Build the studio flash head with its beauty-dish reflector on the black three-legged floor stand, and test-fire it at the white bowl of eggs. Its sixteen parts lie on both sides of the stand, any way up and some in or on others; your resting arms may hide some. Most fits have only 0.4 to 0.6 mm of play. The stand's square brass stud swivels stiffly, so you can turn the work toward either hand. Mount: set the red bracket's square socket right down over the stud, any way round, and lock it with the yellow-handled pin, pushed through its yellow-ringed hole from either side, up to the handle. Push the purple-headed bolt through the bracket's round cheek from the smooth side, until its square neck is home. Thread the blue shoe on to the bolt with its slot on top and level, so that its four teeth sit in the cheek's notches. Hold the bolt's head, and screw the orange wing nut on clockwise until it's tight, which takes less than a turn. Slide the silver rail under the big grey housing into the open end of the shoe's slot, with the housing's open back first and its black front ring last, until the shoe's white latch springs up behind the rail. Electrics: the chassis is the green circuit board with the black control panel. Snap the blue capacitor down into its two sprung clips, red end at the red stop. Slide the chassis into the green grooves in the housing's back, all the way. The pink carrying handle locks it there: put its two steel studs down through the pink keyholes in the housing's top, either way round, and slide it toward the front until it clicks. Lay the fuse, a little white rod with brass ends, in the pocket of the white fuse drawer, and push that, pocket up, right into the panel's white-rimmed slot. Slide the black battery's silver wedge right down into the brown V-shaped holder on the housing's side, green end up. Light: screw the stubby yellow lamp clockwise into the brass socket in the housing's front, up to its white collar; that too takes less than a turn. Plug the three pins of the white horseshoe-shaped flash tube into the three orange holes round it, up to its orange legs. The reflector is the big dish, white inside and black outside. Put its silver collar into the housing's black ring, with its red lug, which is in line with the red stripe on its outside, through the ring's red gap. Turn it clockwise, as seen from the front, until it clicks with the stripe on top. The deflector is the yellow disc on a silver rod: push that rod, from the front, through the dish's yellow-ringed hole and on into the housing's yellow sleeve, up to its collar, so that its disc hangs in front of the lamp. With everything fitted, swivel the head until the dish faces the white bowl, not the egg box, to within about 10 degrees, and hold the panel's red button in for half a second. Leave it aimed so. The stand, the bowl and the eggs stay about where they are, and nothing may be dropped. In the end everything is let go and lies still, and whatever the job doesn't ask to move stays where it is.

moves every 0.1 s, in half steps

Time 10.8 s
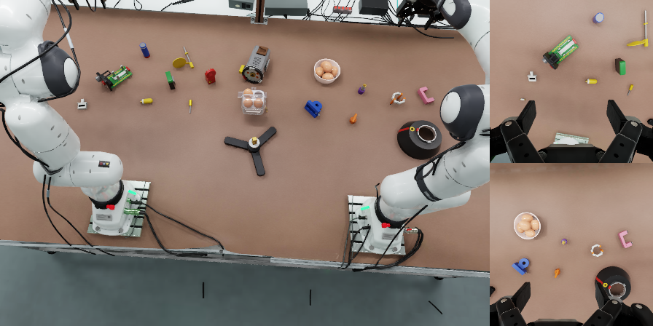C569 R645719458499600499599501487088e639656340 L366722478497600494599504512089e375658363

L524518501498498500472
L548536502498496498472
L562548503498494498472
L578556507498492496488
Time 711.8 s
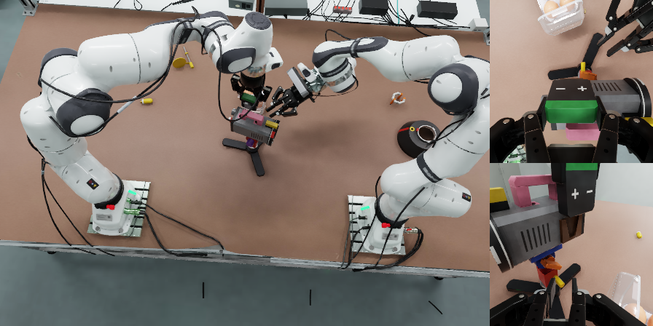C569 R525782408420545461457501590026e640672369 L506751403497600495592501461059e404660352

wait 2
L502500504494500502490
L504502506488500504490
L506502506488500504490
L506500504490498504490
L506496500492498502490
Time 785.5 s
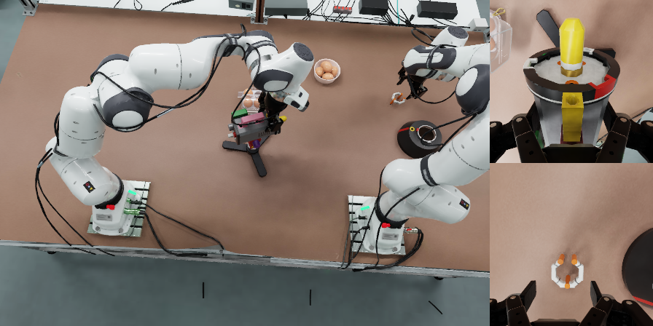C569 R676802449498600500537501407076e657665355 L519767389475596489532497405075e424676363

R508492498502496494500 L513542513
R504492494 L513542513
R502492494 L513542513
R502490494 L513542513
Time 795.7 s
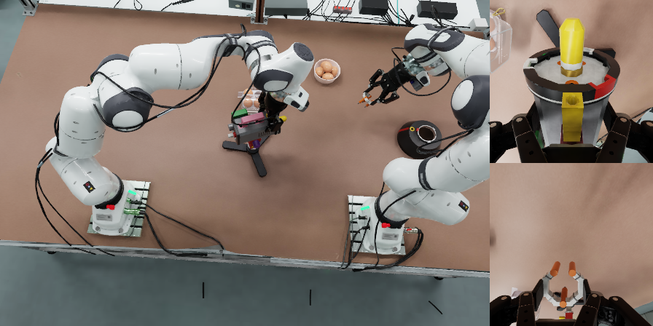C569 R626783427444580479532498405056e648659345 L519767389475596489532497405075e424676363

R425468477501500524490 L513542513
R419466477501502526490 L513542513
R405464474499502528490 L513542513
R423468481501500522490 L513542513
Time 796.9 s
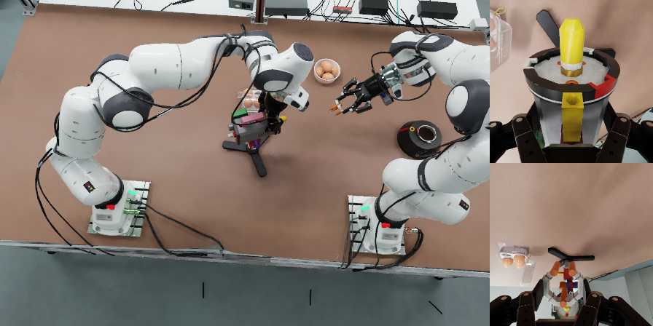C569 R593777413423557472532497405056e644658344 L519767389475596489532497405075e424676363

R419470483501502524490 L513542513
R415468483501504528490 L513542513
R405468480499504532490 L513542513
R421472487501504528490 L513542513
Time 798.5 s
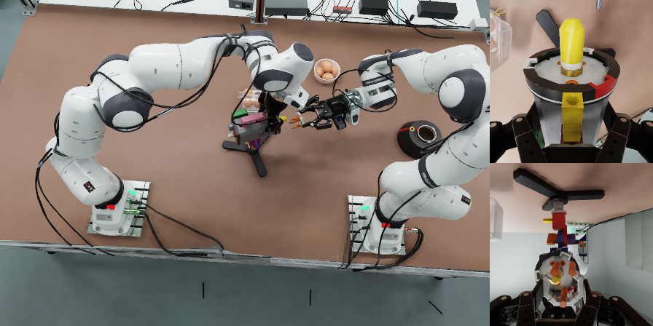C569 R553771395406510467533495406056e644664357 L519767389475596489532497405075e424676363

R451482520497508530490 L513542513
R451482524499508524490 L513542513
R455482526501508520490 L513542513
R457482528503506516490 L513542513
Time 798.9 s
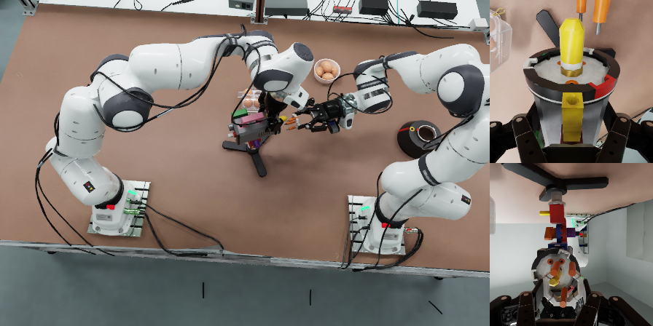C569 R548771394406503467533495406056e646667362 L519767389475596489532497405075e424676363

R461484526504506512490 L513542513
R463484528504506512490 L513542513
R463486528504508510490 L513542513
R461488526504508510490 L513542513
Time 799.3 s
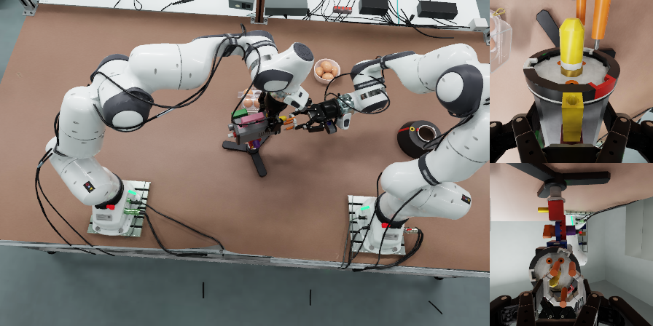C569 R546770393406501467533495406056e645668363 L519767389475596489532497405075e424676363

R465490525504508510490 L513542513
R469492527504508508490 L513542513
R475494529504508508490 L513542513
R477496531504510508490 L513542513
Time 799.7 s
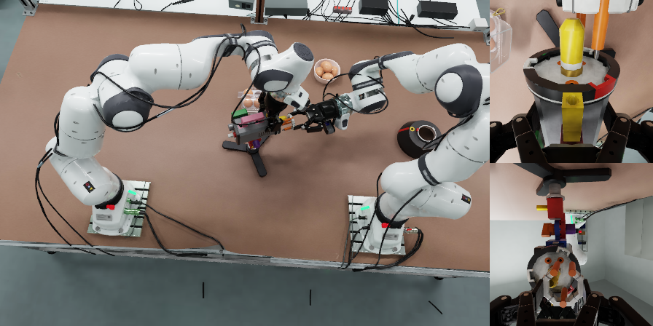C569 R544769393406501466534495406056e645668363 L519767389475596489532497405075e424676363

R479496533504510508490 L513542513
R479496531504510508490 L513542513
R481496525504506506490 L513542513
R487498517502504504490 L513542513
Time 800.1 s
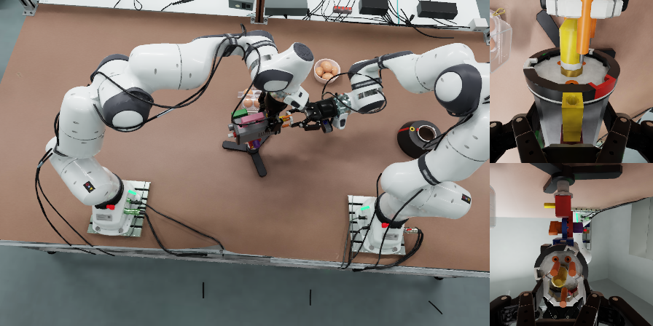C569 R542769396405499470530497405056e645668364 L519767389475596489532497405075e424676363

R492498510 L513542513
R498498506 L513542513
R500500502 L513542513
R502500500 L513542513
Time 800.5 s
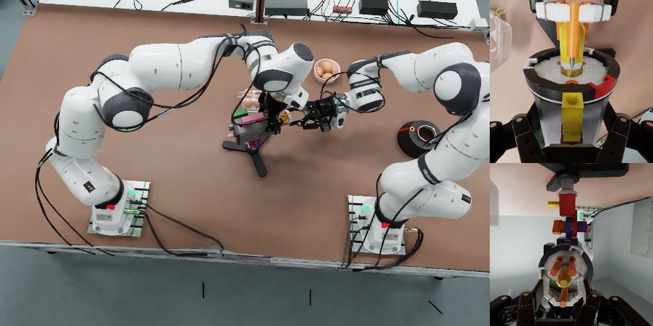C569 R541769397405498470530498405056e645669365 L519767389475596489532497405075e424676363

L513542513
L513542513
L513542513
L513542513
L513542513
L513542513
L513542513
L513542513
L513542513
L513542513
L513542513
L513542513
L513542513
L513542513
R496498496500498500490 L513542513
R492498494500496500490 L513542513
R488498492 L513542513
R482498491 L513542513
R478500491 L513542513
R480500493 L513542513
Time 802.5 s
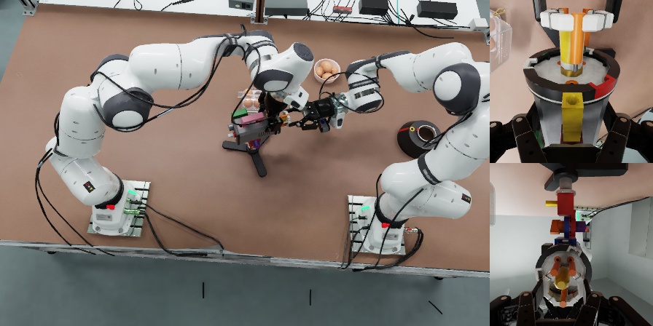C569 R540769396405498469531498405056e644669365 L519767389475596489532497405075e424676363

R484500497 L513542513
R488500500 L513542513
R492500504 L513542513
R492500504 L513542513
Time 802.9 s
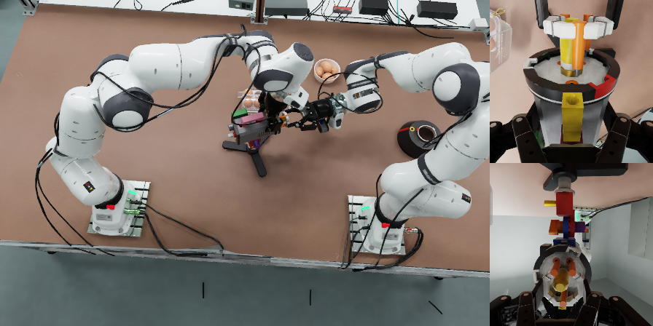C569 R539769395405499469531498405056e644669365 L519767389475596489532497405075e424676363

R492500504 L513542513
R494500502 L513542513
R494500502 L513542513
R496500504 L513542513
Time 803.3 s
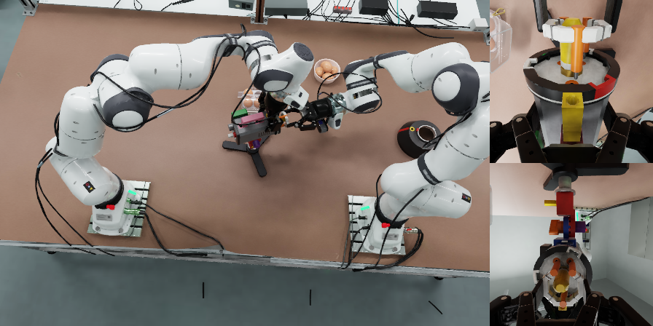C569 R538769395405499469531498405056e644669365 L519767389475596489532497405075e424676363

R498500504 L513542513
L513542513
L513542513
L513542513
L513542513
R496500500 L513542513
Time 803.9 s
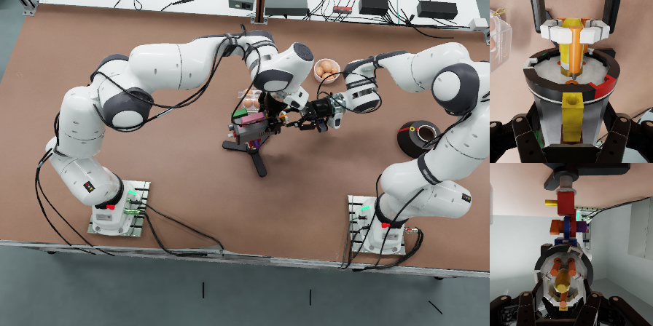C569 R538769395405499469531498405056e643670366 L519767389475596489532497405075e424676363

R492500498 L513542513
R490500498 L513542513
R488500496 L513542513
R488498496 L513542513
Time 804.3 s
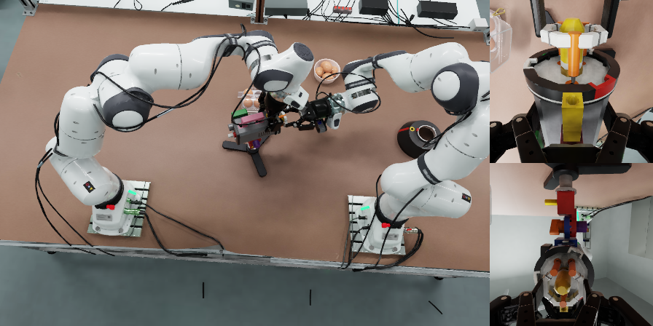C569 R537769395405498469531498405056e643670366 L519767389475596489532497405075e424676363

R488498496 L513542513
R490498496 L513542513
R492500496 L513542513
R494498496 L513542513
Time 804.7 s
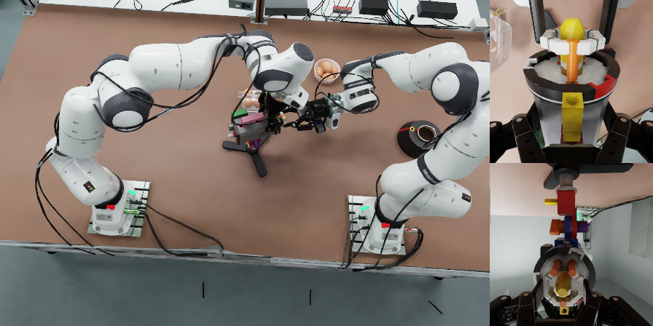C569 R536769395405498469531498405056e643670366 L519767389475596489532497405075e424676363

R496498496 L513542513
R498498496 L513542513
L513542513
L513542513
L513542513
L513542513
L513542513
R494498496 L513542513
R488498494 L513542513
R488498492 L513542513
R488498492 L513542513
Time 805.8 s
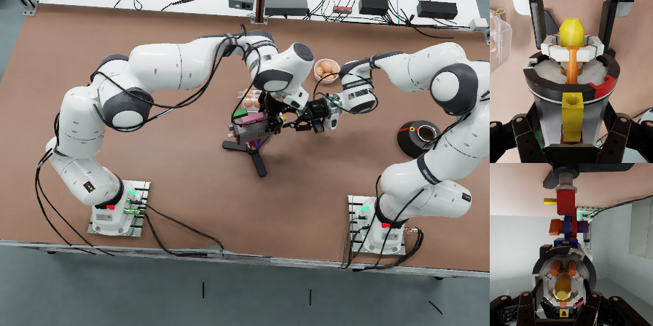C569 R534769395405498469531498405056e642670366 L519767389475596489532497405075e424676363

R492498494 L513542513
R494498496 L515542513
R494498496 L515542513
R494498496 L515542513
R494498496 L515542513
R494498496 L515542513
R494498496 L515542513
R494498496 L515542513
R494498496 L515542513
R494498496 L515542513
R492498490500498502490 L515542513
R487496487500496502490 L515542513
R485496485 L515542513
R483494483500494504490 L515542513
R479494479500494504490 L515542513
R479494479500494504490 L515542513
R479494479500494504490 L515542513
R479494479500494504490 L515542513
R479494479500494504490 L515542515
R479494479500494504490 L515542515
R479494479500494504490 L515542515
R479494481500494504490 L515542515
R479494481500494504490 L515542515
R490496488500496502490 L515542515
R500498498500500500490 L515542515
R500498496500500500514 L515542515
R500498496500500500514 L515542515
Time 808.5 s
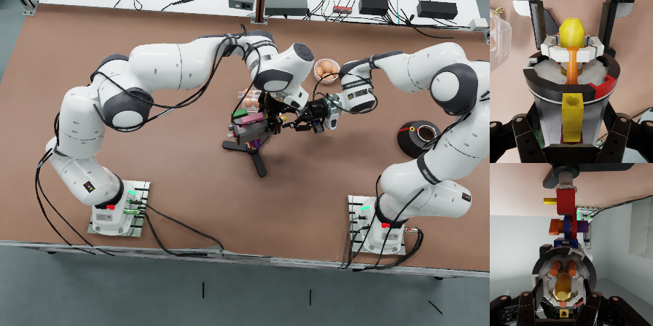C569 R534768394405498469531498405058e642670366 L519766389475596489532497405075e424676363

R500498496500500500514 L515542515
R500498498500500500511 L515542515
R506502502 L515542513
R512504506 L515542513
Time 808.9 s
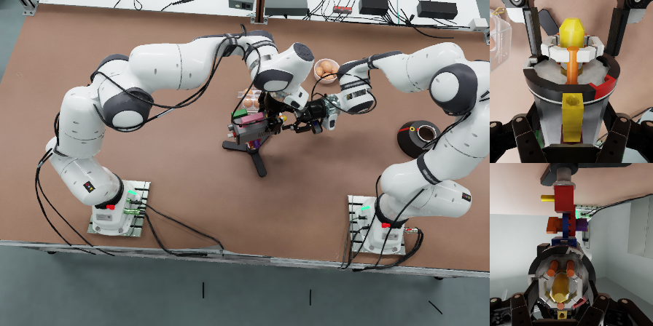C569 R533768393405498468532498405070e642670366 L519766389475596489532497405075e424676363

R512504506 L515542515
R512504506 L515542513
R510504506 L515542513
R508502504 L515542513
R506500500 L515542513
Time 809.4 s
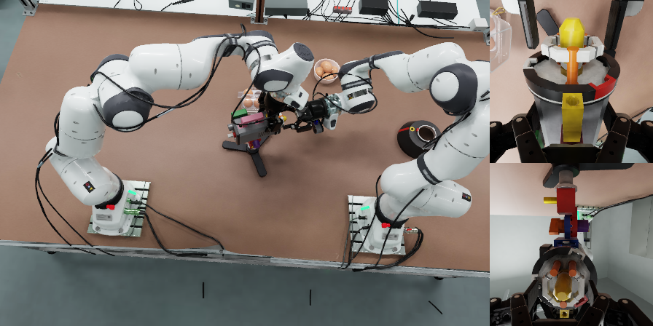C569 R534768395405498469531498405070e642670366 L519767389475596489532497405075e424676363

R504500496 L515542513
R502500496 L515542513
R524500501 L515542515
R546500508 L515542513
R575502513507498484518 L515542513
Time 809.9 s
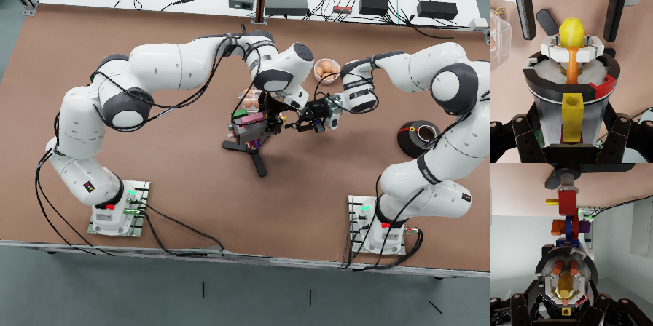C569 R536769396405499470530498405071e643669365 L519767389475596489532497405075e424676363

R595500514513496471518 L515542513
R578496507511496470517 L515542513
R582490499513496465500 L515542515
R584490489512494461500 L515542513
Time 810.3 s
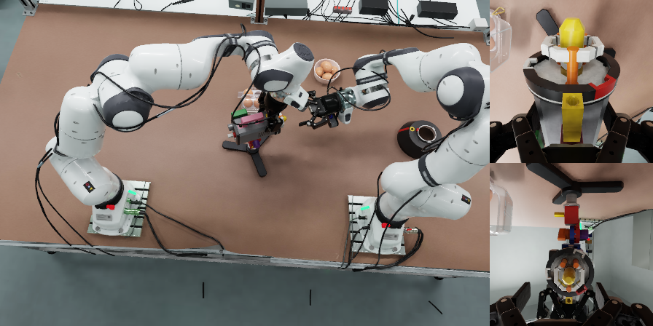C569 R548770400405510471529499404088e643665358 L519767389475596489532497405075e424676363

R594494486514494459500 L515542513
R604496490512496459500 L515542513
R608496492512496461500 L515542513
R610496492513496463500 L515542513
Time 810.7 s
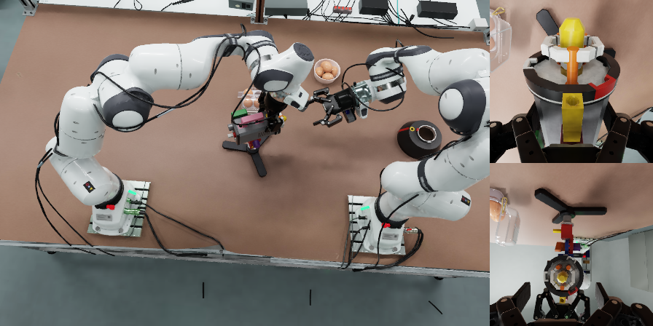C569 R562770400408528471530501405088e640658346 L519767389475596489532497405075e424676363

R582494489509496472500 L515542513
R582494489507496474500 L515542513
R586494486507496474500 L515542513
R598494488507496472500 L515542513
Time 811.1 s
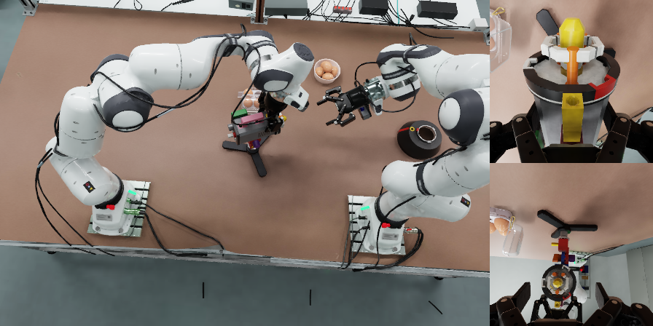C569 R574771401413541472531501405088e637656338 L519767389475596489532497405075e424676363

R578492491505498478500 L515542513
R582490491505498478500 L515542513
R586492488507498476500 L515542513
R596492490507496472500 L515542513
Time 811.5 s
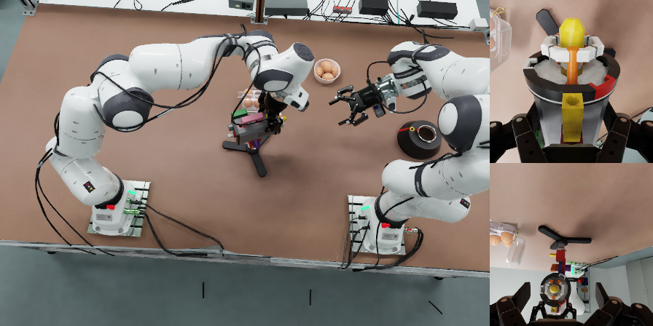C569 R586771401417550474531502405088e635654332 L519767389475596489532497405075e424676363

R578490491505498478500 L515542513
R580488491505498478500 L515542513
R584492489505496478500 L515542513
R598494488507496474500 L515542513
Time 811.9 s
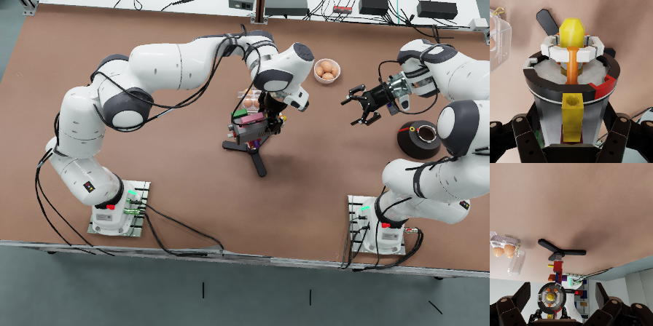C569 R598771401423559476532502405088e634654328 L519767389475596489532497405075e424676363

R578492491505498480500 L515542513
R580490493505498480500 L515542515
R586490492507496478500 L515542513
R598492492507496476500 L515542513
